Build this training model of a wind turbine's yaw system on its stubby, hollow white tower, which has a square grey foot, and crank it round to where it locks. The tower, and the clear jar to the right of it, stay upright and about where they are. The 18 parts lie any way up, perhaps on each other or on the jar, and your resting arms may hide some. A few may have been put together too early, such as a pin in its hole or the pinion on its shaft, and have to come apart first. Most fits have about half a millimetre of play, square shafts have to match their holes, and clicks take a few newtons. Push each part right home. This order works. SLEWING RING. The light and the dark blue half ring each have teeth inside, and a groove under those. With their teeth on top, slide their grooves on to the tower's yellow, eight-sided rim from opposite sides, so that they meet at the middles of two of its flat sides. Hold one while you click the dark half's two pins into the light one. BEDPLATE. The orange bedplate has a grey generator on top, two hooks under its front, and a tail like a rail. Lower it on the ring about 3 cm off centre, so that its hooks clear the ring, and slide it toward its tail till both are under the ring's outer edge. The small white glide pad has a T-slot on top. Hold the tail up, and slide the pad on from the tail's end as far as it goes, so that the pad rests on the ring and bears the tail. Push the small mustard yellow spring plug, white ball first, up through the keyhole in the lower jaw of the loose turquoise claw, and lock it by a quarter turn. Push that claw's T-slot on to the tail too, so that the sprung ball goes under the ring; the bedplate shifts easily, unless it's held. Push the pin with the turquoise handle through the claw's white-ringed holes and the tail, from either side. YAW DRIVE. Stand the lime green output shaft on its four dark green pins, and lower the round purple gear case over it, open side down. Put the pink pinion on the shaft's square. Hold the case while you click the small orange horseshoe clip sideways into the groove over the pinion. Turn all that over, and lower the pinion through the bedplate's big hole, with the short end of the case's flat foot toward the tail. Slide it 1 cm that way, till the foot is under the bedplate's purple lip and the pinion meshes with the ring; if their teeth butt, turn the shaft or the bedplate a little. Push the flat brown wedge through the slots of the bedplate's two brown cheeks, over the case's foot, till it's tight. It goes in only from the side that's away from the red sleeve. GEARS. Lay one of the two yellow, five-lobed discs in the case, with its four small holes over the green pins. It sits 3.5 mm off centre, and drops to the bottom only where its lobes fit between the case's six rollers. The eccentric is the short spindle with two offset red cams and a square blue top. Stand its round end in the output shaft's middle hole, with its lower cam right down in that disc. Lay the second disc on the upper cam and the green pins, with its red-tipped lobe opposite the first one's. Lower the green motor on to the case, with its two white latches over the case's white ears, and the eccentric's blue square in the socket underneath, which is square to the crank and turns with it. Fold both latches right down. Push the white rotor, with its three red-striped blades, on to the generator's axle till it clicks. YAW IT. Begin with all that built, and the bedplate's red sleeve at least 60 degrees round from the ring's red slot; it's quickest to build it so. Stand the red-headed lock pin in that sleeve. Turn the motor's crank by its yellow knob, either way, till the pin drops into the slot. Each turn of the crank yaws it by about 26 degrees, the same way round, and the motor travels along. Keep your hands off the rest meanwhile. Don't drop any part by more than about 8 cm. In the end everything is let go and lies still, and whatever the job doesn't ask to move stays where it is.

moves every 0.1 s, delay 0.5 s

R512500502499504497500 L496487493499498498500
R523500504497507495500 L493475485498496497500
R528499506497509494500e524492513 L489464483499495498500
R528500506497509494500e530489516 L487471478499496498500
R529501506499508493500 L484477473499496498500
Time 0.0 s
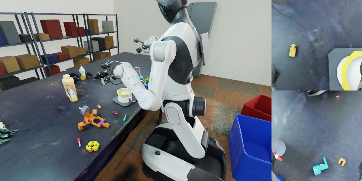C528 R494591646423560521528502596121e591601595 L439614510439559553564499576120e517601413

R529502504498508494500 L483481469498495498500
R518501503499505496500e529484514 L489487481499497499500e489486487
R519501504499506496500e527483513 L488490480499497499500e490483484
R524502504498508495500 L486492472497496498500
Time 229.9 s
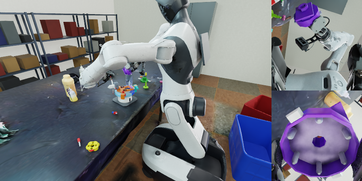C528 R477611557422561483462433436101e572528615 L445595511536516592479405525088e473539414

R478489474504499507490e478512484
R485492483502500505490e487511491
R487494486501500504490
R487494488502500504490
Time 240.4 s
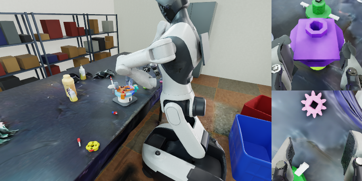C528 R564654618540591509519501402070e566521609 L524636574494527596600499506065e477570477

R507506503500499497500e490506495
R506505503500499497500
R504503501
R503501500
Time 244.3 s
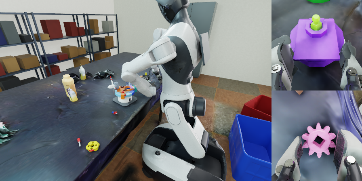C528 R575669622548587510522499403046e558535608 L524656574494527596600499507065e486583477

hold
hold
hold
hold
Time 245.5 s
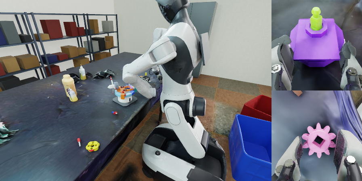C528 R575667622548587509522498403046e558534607 L525659574494527596600499506065e487585476

R482480488502518506490
R480481487501517505490
R479483486500517504490
R478484485501518504490
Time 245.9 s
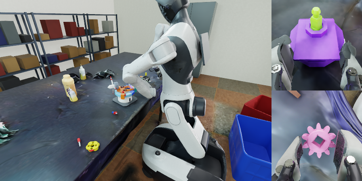C528 R573657620546589504509500400046e562524608 L525659574494527596600499506065e488585476

R478486484500518504490
R477487484500518504490
R477488484500518503490
R477488483499518503490
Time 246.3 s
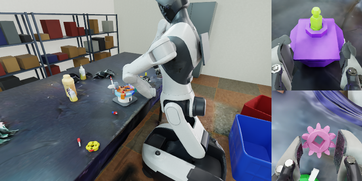C528 R567649615540592495484502401046e568517608 L525659574494527596600499506065e488585476

R477489483498518502490
R477490483498518502490
R476491484499518502490
R476492484499518501490
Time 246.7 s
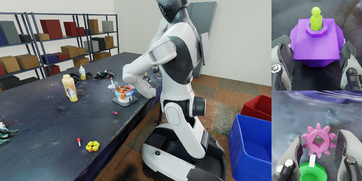C528 R559644608533593486458501409046e572514609 L525659574494527596600499506065e488585476

R476493483498518501490
R476494483497518501490
R477496482497518500490
R476497483497517499490
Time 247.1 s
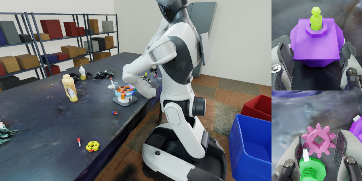C528 R551640600526594476436499424046e574513609 L525659574494527596600499506065e488585476

R476499482496517499490
R476501483496518499490
R486501490498510499490
R489504492498508499490
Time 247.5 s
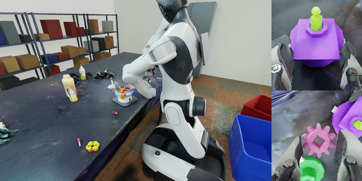C528 R542638593518593468418496443046e575514610 L525659574494527596600499506065e488585476

R487506491497511499490
R487506490497511499490
R492503494498506499490
R495505497499505499490
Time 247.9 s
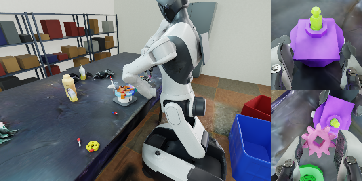C528 R533637586511591460407496465046e574517611 L525659574494527596600499506065e488585476

R496507498499505499490
R497507497498505499490
R497506498498505499490
R496506499499505499490
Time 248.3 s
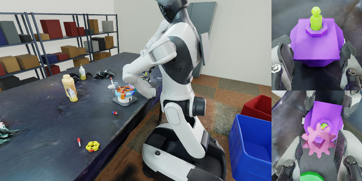C528 R529639582507589455403496477046e572520612 L525659574494527596600499506065e488585476

R496506499499505499490
R497506498498504500490
R498504499
hold
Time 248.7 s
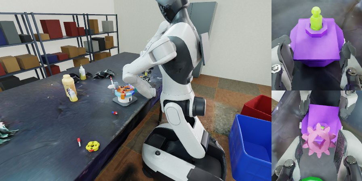C528 R528642581506588453401498483046e571523612 L525659574494527596600499506065e488585476

hold
hold
hold
hold
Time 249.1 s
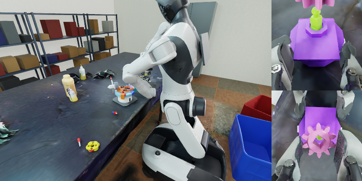C528 R526644580504587451401498490046e570525613 L525659574494527596600499506065e488585476

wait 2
R500502500
R499505500500501500490
R499507500
R500508501500501500490
R500508500
R500508500
R500505500
R500505500
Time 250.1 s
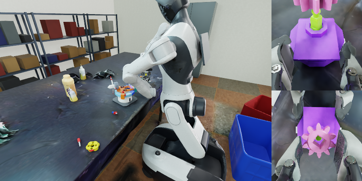C528 R526645580503587450400498491046e570526613 L525659574494527596600499506065e488585476

R500507500
R500506500
R501503500
hold
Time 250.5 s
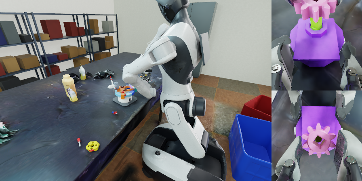C528 R526648580502587450400498492046e569529614 L525659574494527596600499506065e488585476

hold
hold
R500504500
R500507499
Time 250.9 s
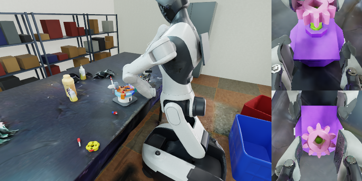C528 R526650580502587450400498493046e569530614 L525659574494527596600499506065e488585476

R500508499
R500507499
R500507499
R500507499
R500505499
R500502499
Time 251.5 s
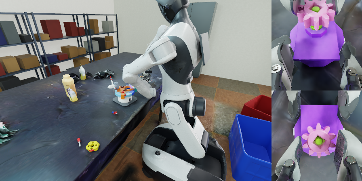C528 R526652580502587450400498492046e568531613 L525659574494527596600499506065e488585476

hold
hold
hold
R500501499500500500514
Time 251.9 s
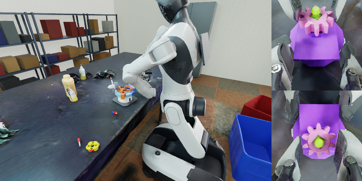C528 R526654580502587451400498492046e567533613 L525659574494527596600499506065e488585476

R500501499500500500514
R500501500500500500512
hold
hold
hold
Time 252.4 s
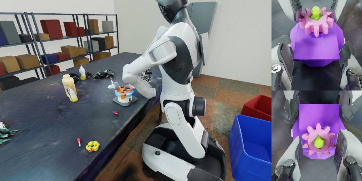C528 R526655580502587450400498492046e567533613 L525659574494527596600499506065e488585476

hold
R500494503
R500488507
R499476514
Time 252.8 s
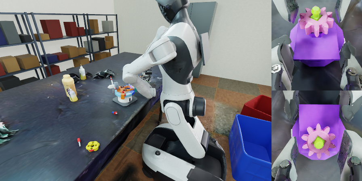C528 R526655580502587450400498492058e567533613 L525659574494527596600499506065e488585476

R499469519
R497472520503507498494
R498480518505514495494
R499486518506516494495
R499488520506516494500
R499491522505517494500
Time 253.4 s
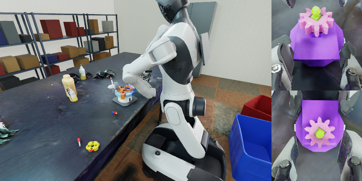C528 R526649583503587450400498492058e569529614 L525659574494527596600499506065e488585476

R499493523505517494500
R499495524505517494500e492486490
R499495524506517494500e489486489
R500497526507516494500
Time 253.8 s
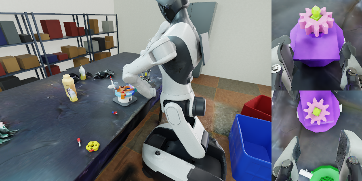C528 R525641591500590456401506511052e573523613 L525659574494527596600499506065e488585476

R499498524505517495500
R499499524505517495500
R499499525505517495500
R498500524505517496500
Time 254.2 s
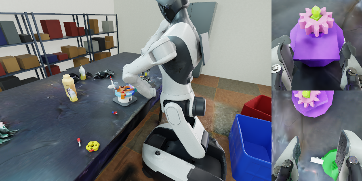C528 R525639599498592462407513536052e572518611 L525659574494527596600499506065e488585476

R499500524505518497500
R500501524505518497500
R499501525505518497500
R499502524505517497500
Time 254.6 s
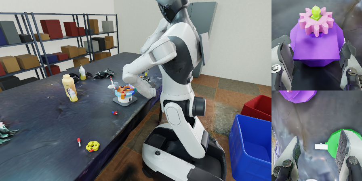C528 R524638608497595469420516558052e570515608 L525659574494527596600499506065e488585476

R500503523505517497500
R500504523504518497500
R500504523504518498500
R500505523504518498500e503507506
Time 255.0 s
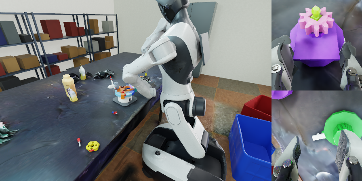C528 R523638615495597475436516576052e567515607 L525659574494527596600499506065e488585476

R500505522504518498500e504508507
R498506521503519500500
R498506521503518500500
R499507522503518500500
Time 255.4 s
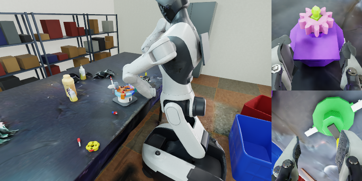C528 R522640626493598484462512592052e565516606 L525659574494527596600499506065e488585476

R500507522503519500500
R500507521503519501500
R499508521503518501500
R499509521503518501500
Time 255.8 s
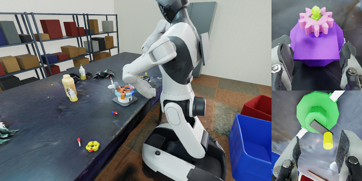C528 R521641635491599492487507599052e566518608 L525659574494527596600499506065e488585476

R499509520502518502500e507514509
R499510519502518502500e509515510
R499511519502519503500
R498512518502519503500
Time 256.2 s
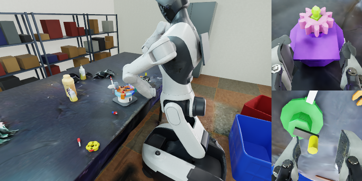C528 R520644643489599500514502599052e566522609 L525659574494527596600499506065e488585476

R499513519502519503500
R499508511501511502500
R500509509501509502500
R498510510502511503500
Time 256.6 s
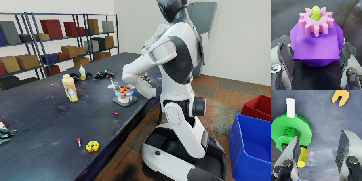C528 R519648652488599507539499592052e567527612 L525659574494527596600499506065e488585476

R500511510502511502500
R500506505501506501500
R500505504500505502500
R499506504500506502500
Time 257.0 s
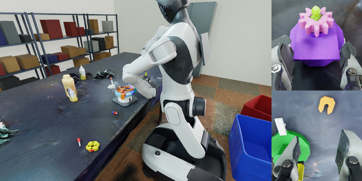C528 R518651658486598512558498582052e568532613 L525659574494527596600499506065e488585476

R501508504501507501500
R500507503501507502500
R499507503501506502500e505508504
R500506504501506501500
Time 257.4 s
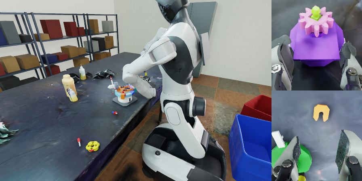C528 R517654661485598516567498574052e567536614 L525659574494527596600499506065e488585476

R500504502500503501500
hold
hold
hold
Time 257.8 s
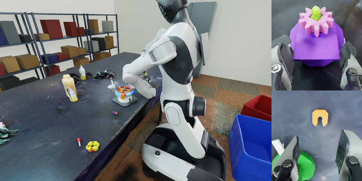C528 R517657662484597518574499568052e568538614 L525659574494527596600499506065e488585476

hold
R500506502
R499512503
R498516502
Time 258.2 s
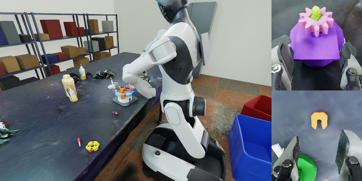C528 R517658663484597519576499565052e568540615 L525659574494527596600499506065e488585476

R497516501
R497514501
R498511501
R498509500
R498508500
R499506499
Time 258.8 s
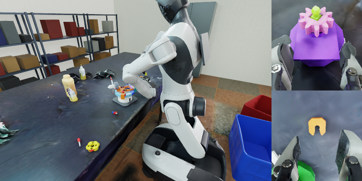C528 R516662664484597520576499565052e568544615 L525659574494527596600499506065e488585476

R498506499
R498506499
R498505499
R499503499
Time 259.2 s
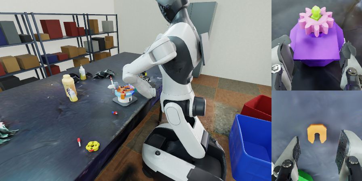C528 R516667665484597520576499565052e566549614 L525659574494527596600499506065e488585476

R498502499499500500460
R499501499499500500460
R499500499500500500460
R499500498500500500475
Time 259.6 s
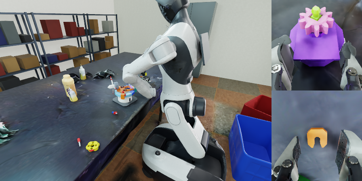C528 R515669665484597520576499565052e565552613 L525659574494527596600499506065e488585476

R499500498500499500475
R499500499500499500475
hold
hold
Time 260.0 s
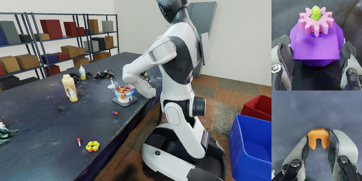C528 R515670666484597519576500565027e565553613 L525659574494527596600499506065e488585476

hold
hold
hold
R500496500
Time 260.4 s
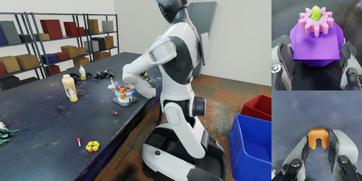C528 R515670665484597519576500565027e565553613 L525659574494527596600499506065e488585476

R500492500
R500484502
R501478503
R501471495500493500490
R500466485500485500490
R499468475499483500490
R499472470499483500490e516466503
R500479467500483500490e516472502
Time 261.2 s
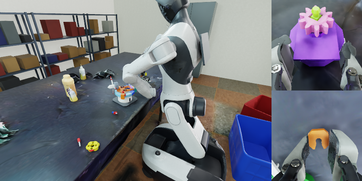C528 R515666664484597518575500566026e566548614 L525659574494527596600499506065e488585476

R498482466500484501490
R498488476499489500490
R499489477500489500490
R500489471500485500490
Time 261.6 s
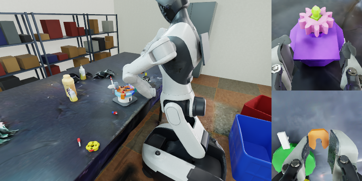C528 R515654657482597515560499580026e569535614 L525659574494527596600499506065e488585476

R499491474500488500490
R499491476500489501490e508489499
R499491470501486501490e509488499
R499493475500489501490
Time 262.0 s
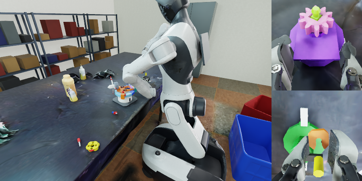C528 R515649645479597510543499590026e573526614 L525659574494527596600499506065e488585476

R499493475500489501490
R499492470500486502490
R499494474500488501490
R500495475500494500490
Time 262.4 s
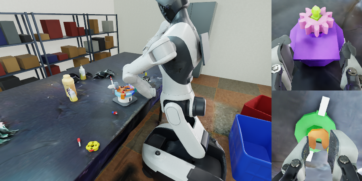C528 R515645634478597507524499597026e574521613 L525659574494527596600499506065e488585476

R499495470500497501490
R499494464500497501490e504495499
R499495463e503497500
R499496462
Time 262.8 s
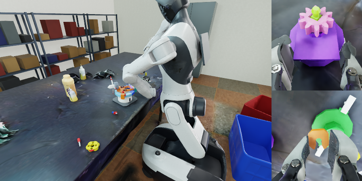C528 R515643623475597502507499600026e575517612 L525659574494527596600499506065e488585476

R499497461
R500500462
R500502462
R501504465
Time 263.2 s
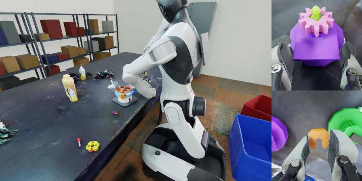C528 R516641611475597502501498600026e575514610 L525659574494527596600499506065e488585476

R501503475e496507502
R502507482e497510504
R502510486
R502510487
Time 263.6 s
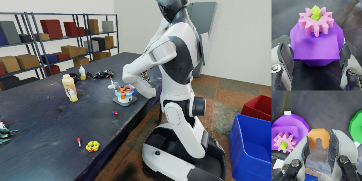C528 R516641596475597502502498600026e574514609 L525659574494527596600499506065e488585476

R502509489
R501507491
R501506492
R501505493
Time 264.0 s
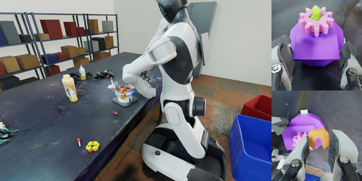C528 R516643587475597502501498600026e571516609 L525659574494527596600499506065e488585476

R501505494
R501505494
R501505495
R501503497
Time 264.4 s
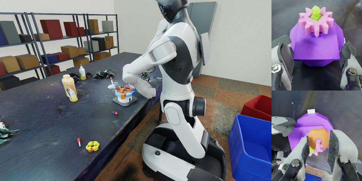C528 R517646583475597502501498600026e569519610 L525659574494527596600499506065e488585476

hold
hold
hold
R500503500500501500490
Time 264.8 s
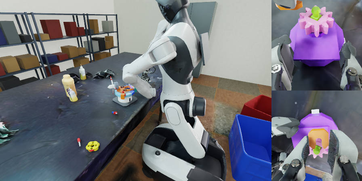C528 R517648581475597502501498600026e567520609 L525659574494527596600499506065e488585476

R501506500501502501490
R501508500501503501490
R503509499
R505506500
R506502501
